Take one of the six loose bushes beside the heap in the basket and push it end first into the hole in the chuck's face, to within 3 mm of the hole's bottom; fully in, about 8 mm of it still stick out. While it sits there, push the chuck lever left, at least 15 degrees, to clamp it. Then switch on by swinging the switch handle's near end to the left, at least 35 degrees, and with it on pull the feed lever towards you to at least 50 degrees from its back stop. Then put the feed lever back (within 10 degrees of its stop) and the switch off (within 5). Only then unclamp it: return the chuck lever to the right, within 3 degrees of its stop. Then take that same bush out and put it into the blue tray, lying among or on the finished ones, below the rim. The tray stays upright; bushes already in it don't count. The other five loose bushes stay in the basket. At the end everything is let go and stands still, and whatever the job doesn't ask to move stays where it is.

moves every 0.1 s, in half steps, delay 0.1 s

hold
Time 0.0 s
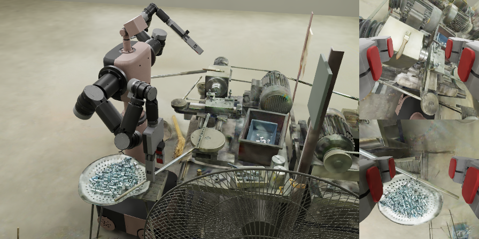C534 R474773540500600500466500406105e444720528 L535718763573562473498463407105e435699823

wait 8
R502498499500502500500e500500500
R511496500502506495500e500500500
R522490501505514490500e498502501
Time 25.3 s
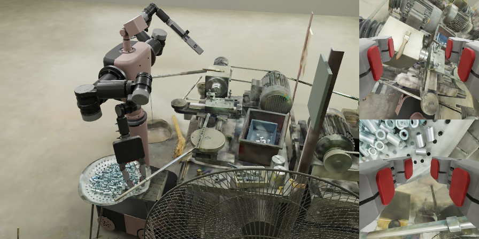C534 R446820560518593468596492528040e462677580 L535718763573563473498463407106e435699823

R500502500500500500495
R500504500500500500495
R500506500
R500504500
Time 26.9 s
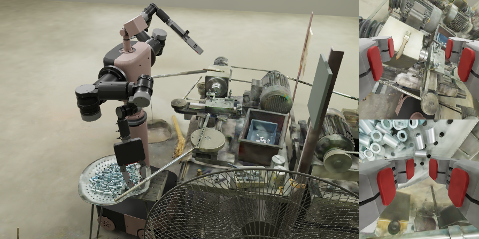C534 R447823560517593468596492528034e463680580 L535718763573563473498463407106e435699823

hold
hold
hold
hold
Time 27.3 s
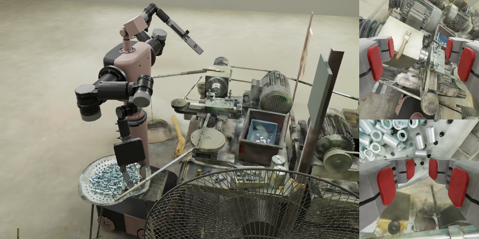C534 R447823560517593468596492528032e463680580 L535718763573563473498463407106e435699823

hold
hold
hold
hold
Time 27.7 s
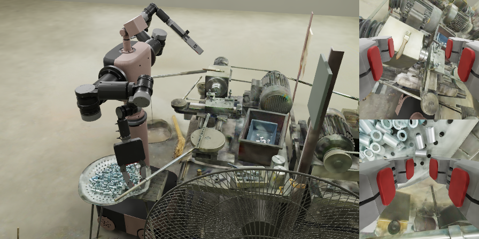C534 R447823560517593468596492528034e463680580 L535718763573563473498463407106e435699823

hold
hold
hold
hold
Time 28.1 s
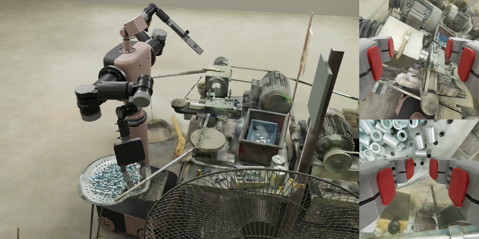C534 R447823560517593468596492528035e463680581 L535718763573563473498463407106e435699823

hold
R499502503
R497504503
R497504503
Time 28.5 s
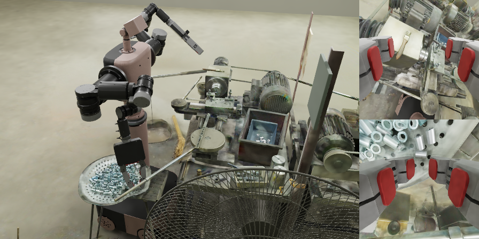C534 R446823560517593468596492529033e463681581 L535718763573563473498463407106e435699823

R497504503
R497504503
R497502503
hold
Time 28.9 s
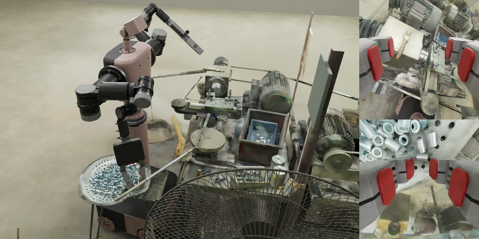C534 R446824561517593468595492529033e463682582 L535718763573563473498463407106e435699823

R500502500
R500504500e505512490
R500504500e504512488
R498506501
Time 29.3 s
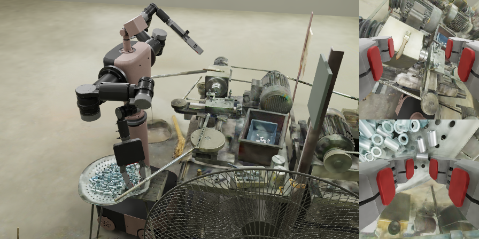C534 R446825560517593468596492528035e464683581 L535718763573563473498463407106e435699823

R500506500
hold
R500502500
hold
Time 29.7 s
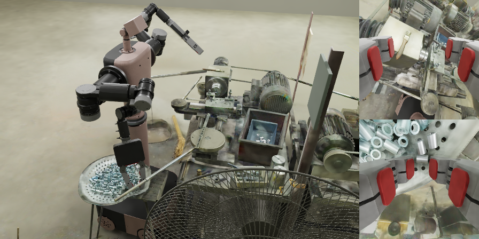C534 R446826561517593468596492528034e464684581 L535718763573563473498463407106e435699823

R500504500
hold
hold
R500502500
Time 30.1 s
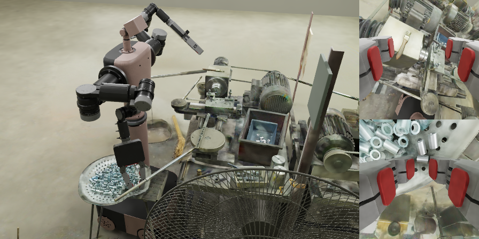C534 R446826561517593468596492528033e464685581 L535718763573563473498463407106e435699823

R500504500
hold
hold
Re501506491
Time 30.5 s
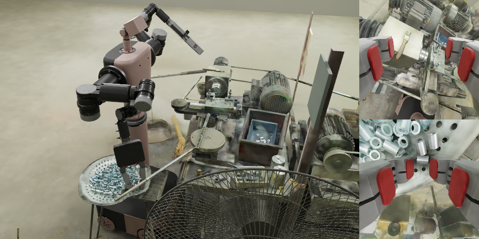C534 R446826561517593468596492529034e464686581 L535718763573563473498463407106e435699823

Re501506491
hold
hold
hold
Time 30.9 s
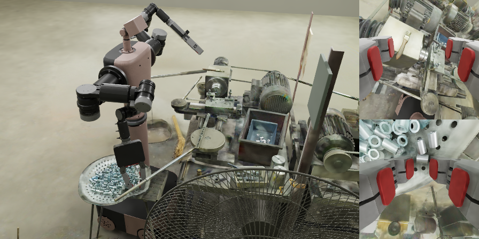C534 R446826560517593468596492528035e465686580 L535718763573563473498463407106e435699823

hold
hold
hold
hold
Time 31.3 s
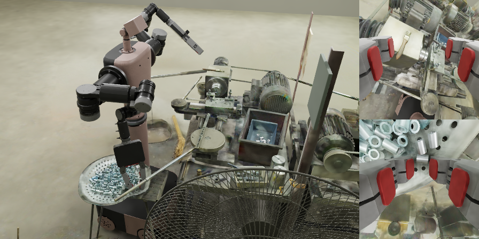C534 R446826560517593468596492528034e465686580 L535718763573563473498463407106e435699823

hold
R501502502
hold
R500502500500500500496
hold
R498502505
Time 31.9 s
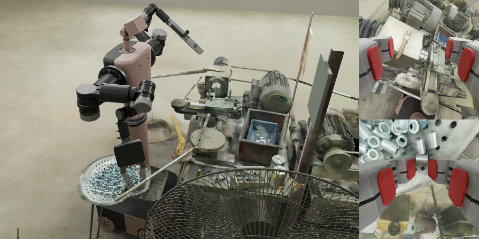C534 R446827561518593468596492528026e465686580 L535718763573563473498463407106e435699823

R499500503
R502500499500500500495
R500500500500500500495
hold
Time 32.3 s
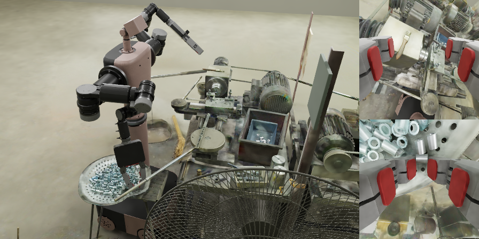C534 R446827561517593468595492529023e465687580 L535718763573563473498463407106e435699823

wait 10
R502496499
R500494500
R500492500
R500492500
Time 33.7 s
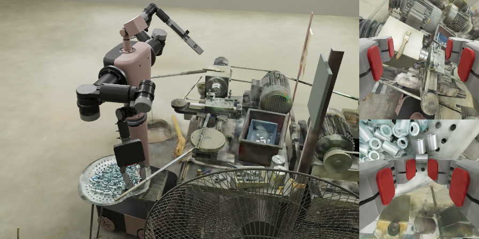C534 R446826561517593468595492529023e465686580 L535718763573563473498463407106e435699823

R502492499
R500492500
R500484500
R500476500
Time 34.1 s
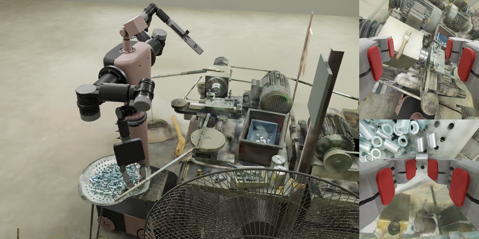C534 R446824561517593468595492529023e464683579 L535718763573563473498463407106e435699823

R502484499
R502482499
R500474500
R502482499
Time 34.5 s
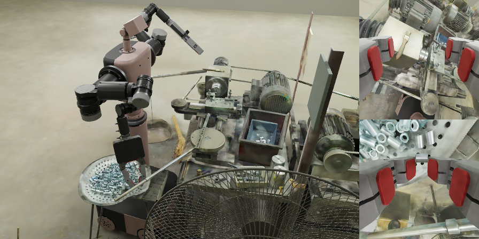C534 R446820561517593468595492529023e463678578 L535718763573563473498463407106e435699823

R502484499
R498476501
R500484500
R502496499
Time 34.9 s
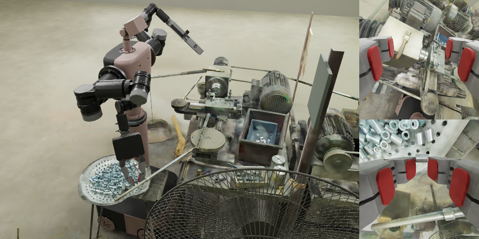C534 R446815561517593468595492529023e461673576 L535718763573563473498463407106e435699823

Re496494508
Re497496510
hold
hold
